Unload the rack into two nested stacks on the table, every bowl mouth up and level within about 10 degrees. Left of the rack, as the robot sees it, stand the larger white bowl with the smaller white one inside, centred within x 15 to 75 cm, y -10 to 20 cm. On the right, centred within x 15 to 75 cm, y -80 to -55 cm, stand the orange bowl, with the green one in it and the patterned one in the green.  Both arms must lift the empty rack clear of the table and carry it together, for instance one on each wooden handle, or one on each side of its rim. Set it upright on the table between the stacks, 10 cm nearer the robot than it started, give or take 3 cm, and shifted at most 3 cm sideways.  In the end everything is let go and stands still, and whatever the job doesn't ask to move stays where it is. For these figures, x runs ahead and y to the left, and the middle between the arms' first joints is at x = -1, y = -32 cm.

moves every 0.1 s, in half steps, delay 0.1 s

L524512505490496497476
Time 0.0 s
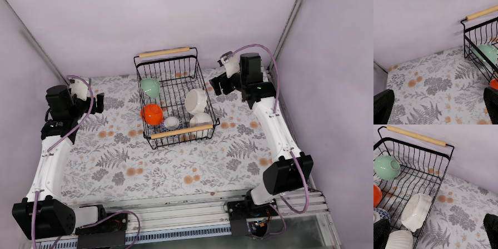C561 R532674401461556573585492551094 L406678387503544590598518488094

L547526508481490492476
L591544516465482490485
L616548523453472488500
L626546524450460496500
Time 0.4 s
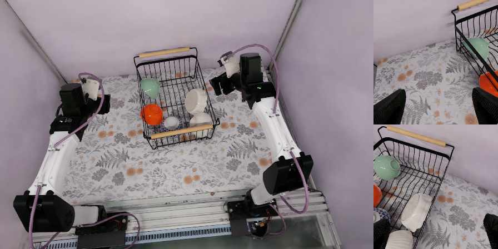C561 R532674401461556573585492551094 L420685389504557582598514486070

L623554520449452502500
L616570511456446517500
L612582506460446527500
L600592505471450537500
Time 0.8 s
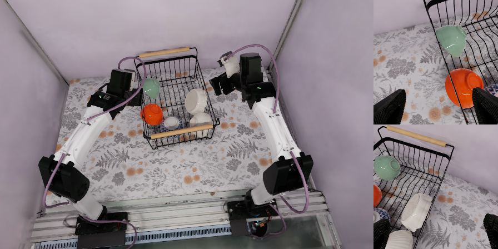C561 R532674401461556573585492551094 L447694395491574567599515496070

L590594503481454542500
L564598502492460543500
L550594504503468543500
L511574505506474535500
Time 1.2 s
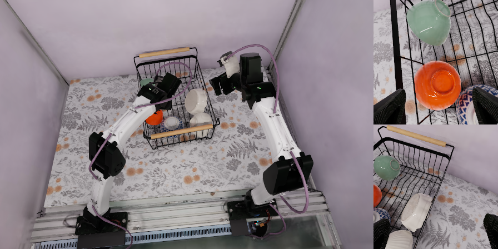C561 R532674401461556573585492551094 L467714397469576557594533506070

L487552510509482523500
L470512512510484513500
L470488512513488508500
L476476513514490504500
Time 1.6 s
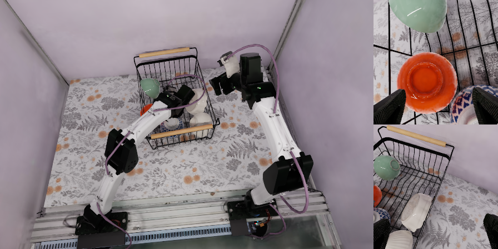C561 R532674401461556573585492551094 L469723397460573555590542509070

L478478511512492503500
L477480509510492503500
L477478507508492503500
L479478507508492503500
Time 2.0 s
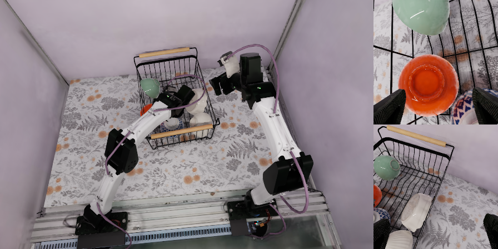C561 R532674401461556573585492551094 L468723398459572556590543511070

L485480504506494501500
L492482501
L498486500
L500488498
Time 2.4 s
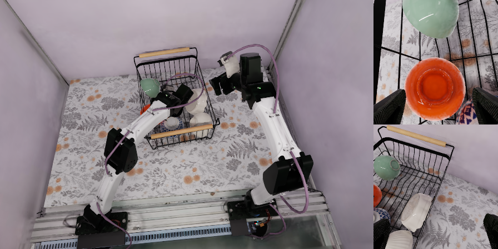C561 R532674401461556573585492551094 L466722399456570557589543515070

L500488498
L500490498
L502492498
hold
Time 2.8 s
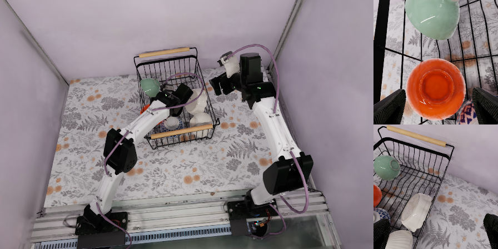C561 R532674401461556573585492551094 L466720399457570557589543515070

hold
hold
L502504500
L502504500
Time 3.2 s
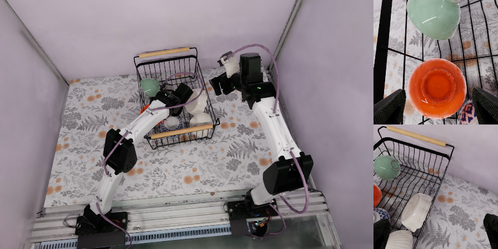C561 R532674401461556573585492551094 L465720398457570557589543515070

L502504500
L502504500
L502504500
L502504500
L502504500
L495522505498500502500
L489538509496500503500
L484552512493500505500
L478564515491500507500
L478566513491500507500
